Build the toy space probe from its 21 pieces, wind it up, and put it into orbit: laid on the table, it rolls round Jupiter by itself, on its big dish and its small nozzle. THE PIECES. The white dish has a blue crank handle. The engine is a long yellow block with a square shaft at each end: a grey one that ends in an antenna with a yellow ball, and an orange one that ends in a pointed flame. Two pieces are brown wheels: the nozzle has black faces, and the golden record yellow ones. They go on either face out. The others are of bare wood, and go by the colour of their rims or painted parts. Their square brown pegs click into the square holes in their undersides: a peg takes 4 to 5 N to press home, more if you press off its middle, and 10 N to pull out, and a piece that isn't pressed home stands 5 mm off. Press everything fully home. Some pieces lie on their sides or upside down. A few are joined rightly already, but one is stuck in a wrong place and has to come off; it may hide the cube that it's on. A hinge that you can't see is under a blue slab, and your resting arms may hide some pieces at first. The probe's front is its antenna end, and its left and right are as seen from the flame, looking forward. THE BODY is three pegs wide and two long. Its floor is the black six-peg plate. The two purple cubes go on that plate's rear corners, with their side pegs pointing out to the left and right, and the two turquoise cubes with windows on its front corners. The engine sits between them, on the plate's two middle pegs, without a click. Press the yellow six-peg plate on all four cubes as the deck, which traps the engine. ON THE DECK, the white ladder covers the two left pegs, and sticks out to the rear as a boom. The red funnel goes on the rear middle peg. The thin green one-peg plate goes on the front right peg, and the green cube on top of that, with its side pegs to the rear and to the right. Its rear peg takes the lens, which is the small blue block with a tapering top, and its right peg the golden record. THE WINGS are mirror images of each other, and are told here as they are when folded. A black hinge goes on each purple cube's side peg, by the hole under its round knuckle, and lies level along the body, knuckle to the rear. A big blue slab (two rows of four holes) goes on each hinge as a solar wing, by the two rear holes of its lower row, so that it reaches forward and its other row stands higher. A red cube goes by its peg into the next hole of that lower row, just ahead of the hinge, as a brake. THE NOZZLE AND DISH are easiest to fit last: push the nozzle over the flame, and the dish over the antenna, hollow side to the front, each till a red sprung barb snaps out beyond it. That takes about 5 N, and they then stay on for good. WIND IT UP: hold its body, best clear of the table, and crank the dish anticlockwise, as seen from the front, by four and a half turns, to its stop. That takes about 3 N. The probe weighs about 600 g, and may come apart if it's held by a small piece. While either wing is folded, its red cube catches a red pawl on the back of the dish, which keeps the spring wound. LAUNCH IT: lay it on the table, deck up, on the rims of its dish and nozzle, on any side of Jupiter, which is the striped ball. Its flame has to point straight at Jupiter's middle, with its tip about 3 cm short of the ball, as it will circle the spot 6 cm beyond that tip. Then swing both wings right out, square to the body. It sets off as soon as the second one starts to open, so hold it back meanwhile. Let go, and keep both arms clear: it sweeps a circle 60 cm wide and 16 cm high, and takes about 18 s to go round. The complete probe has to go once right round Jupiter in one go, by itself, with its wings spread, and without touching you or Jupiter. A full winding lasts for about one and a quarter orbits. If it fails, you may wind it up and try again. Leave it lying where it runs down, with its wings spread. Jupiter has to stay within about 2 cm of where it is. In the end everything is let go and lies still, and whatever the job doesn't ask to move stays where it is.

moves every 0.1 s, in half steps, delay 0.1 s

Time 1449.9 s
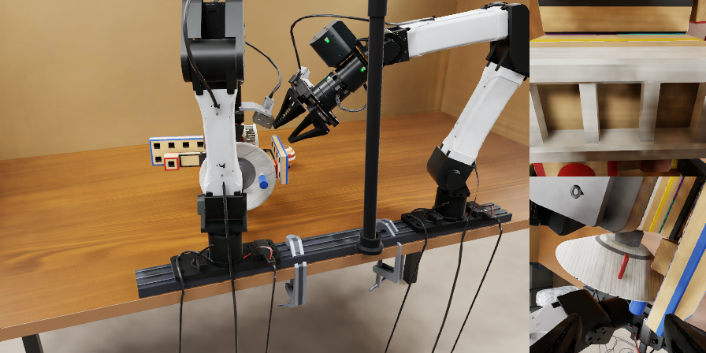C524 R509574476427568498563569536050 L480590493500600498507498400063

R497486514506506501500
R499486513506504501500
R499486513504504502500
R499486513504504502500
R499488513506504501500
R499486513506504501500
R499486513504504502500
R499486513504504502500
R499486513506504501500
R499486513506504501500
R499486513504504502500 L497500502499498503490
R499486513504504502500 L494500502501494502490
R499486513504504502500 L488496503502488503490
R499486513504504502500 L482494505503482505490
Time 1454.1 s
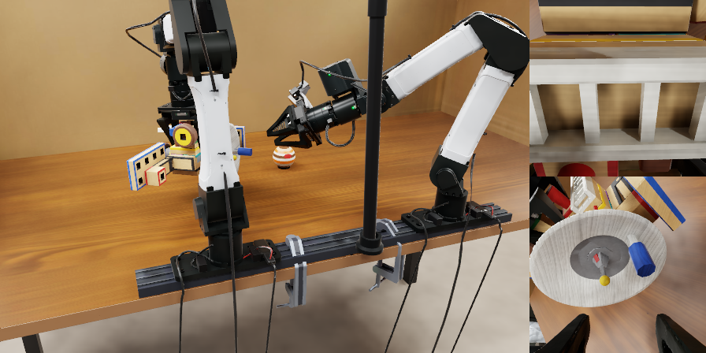C524 R504586504411544514543570556041 L456592503505600493595493469063

R508534502497498492500 L527508511500522483490
R508534502497498492500 L527508511499522484490
R508534502497500492500 L527506511500522486490
R508534502499500491500 L527506511500522486490
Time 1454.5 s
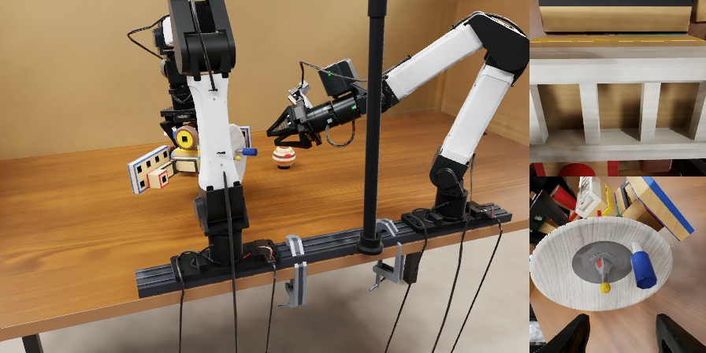C524 R504587504411544514543570557041 L459593504511599492592487463063

R508534502499500491500 L527506511500520486490
R508532502497500492500 L523504509499516488490
R508534502499500491500 L522502507500514490490
R508534502499500491500 L519502506500514490490
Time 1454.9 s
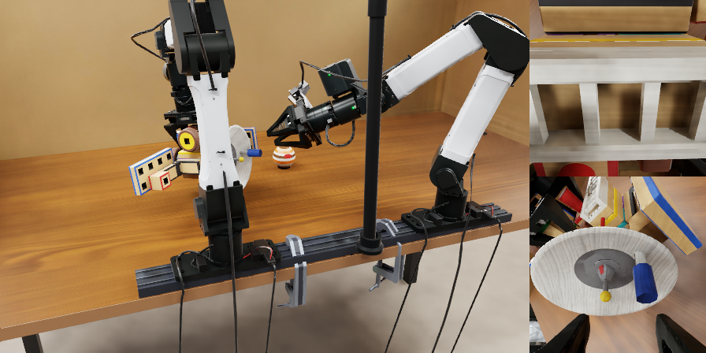C524 R504587504411544514543570557041 L461595504515598490588483456063

R508534502497500492500 L516502506499512491490
R508534502497500492500 L516500506500510493490
R508534502499500491500 L513500505498508494490
R508534502499500491500 L513498505500506493490
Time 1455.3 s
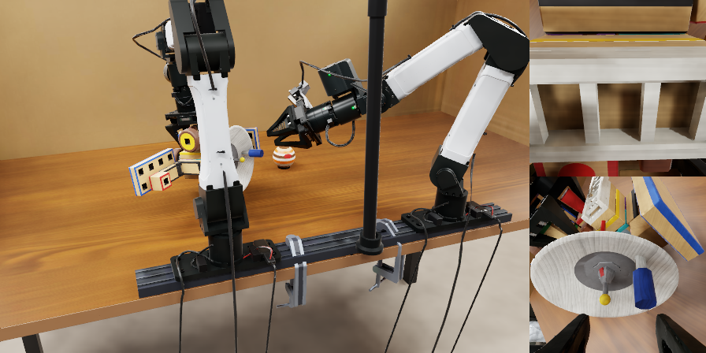C524 R504587504411544514543570557041 L462595504516598490587482454063

R508532502497500492500 L512498507500506493490
R508534502497500492500 L512500507500506493490
R508534502499500491500 L512500507501506494490
R508534502499500491500 L511498505499506496490
R508532502497500492500 L511498505499506496490
R508534502497500492500 L511498505499506496490
R508534502499500491500 L511498505499506496490
R508534502499500491500 L511498505499506496490
R508534502497500492500 L509500506501504494490
R508534502497500492500 L508500504
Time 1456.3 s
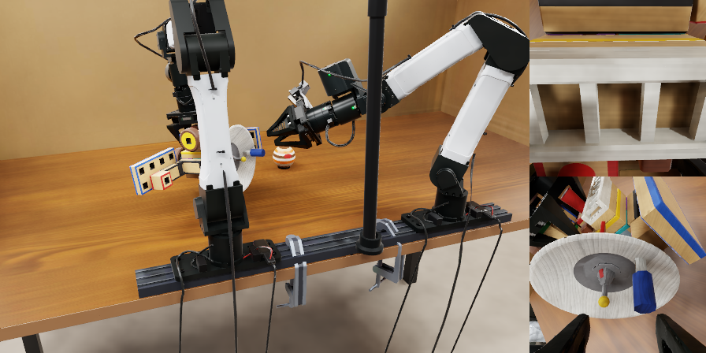C524 R504587504411544514543570557041 L463595505516598489586481452063

R508534502499500491500 L504500502
R508534502499500491500
R511540502498500489500
R514546503497500488500
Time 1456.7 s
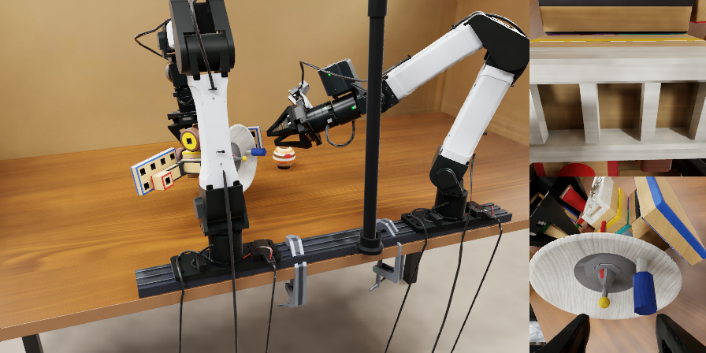C524 R504587504411544514543570557041 L463595505517598490585480451063

R516552502497500488500
R516552502497500488500
R514546503497500488500
R508526504498500494500
R502514503499500496500
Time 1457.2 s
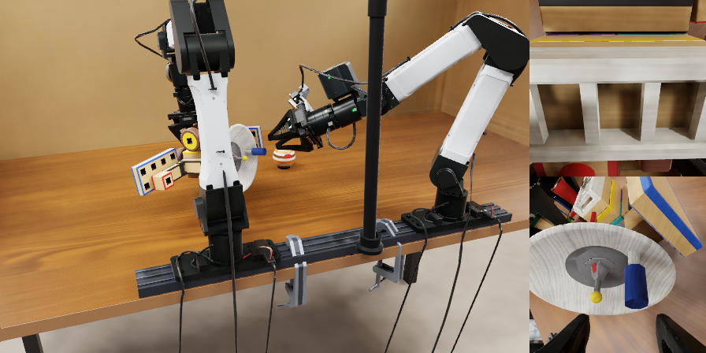C524 R505589503412545514545570556041 L463595505518598490585479451063

R502516503
R503516505
R503516505
R505516504
R502516503
R503516505
R503516505
R503516505
R502516503
R503516505
R502514503
R502514503
R502514503
R501518504
R497520507501500497500
R487524509
R481524511503502501500
R476528511
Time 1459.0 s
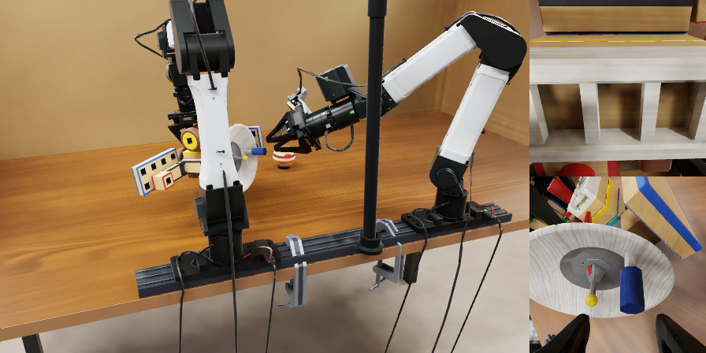C524 R503591504412546514545570556041 L463595505518598490585479451063

R475524510
R476520507
R480506506
R480500506
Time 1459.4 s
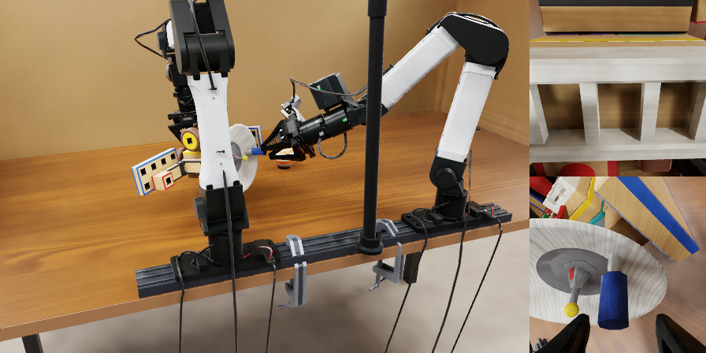C524 R501596505413547513546569556041 L463595505518598490585479451063

R478498507
R477502506
R481502504
R482500502
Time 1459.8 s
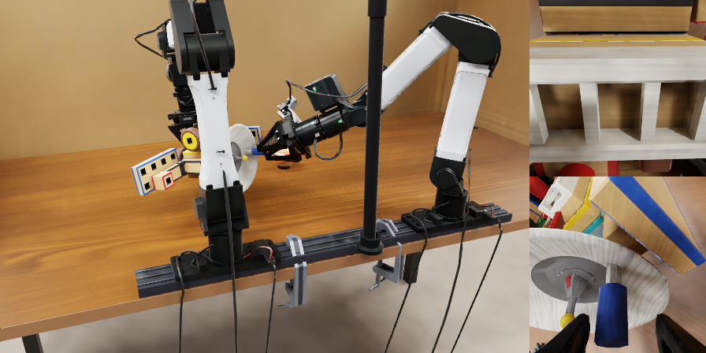C524 R498597506413547514546569556041 L463595505518598490585479451063

R482498502
R486496500
R489496498
R489496498
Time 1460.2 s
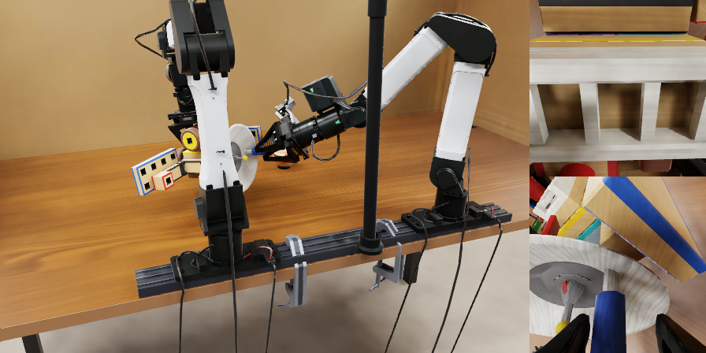C524 R497597507413547514546569556041 L463595505518598490585479451063

R490496500
R492496498
R492496498
R492496498
R492496498
R492496498
R492496498
R492498498
R494498499
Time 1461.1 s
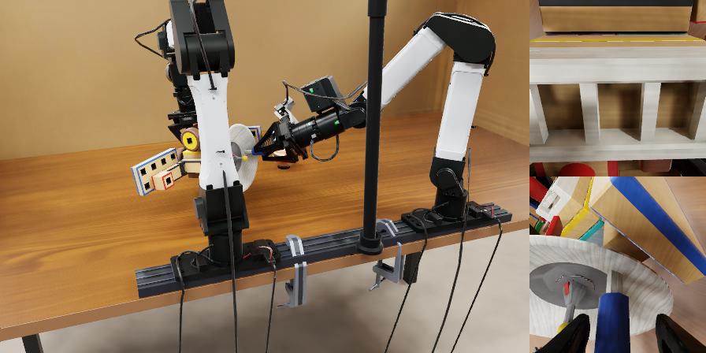C524 R497597506413546514546569556041 L463595505518598490585479451063

hold
hold
hold
R498498501499502503460
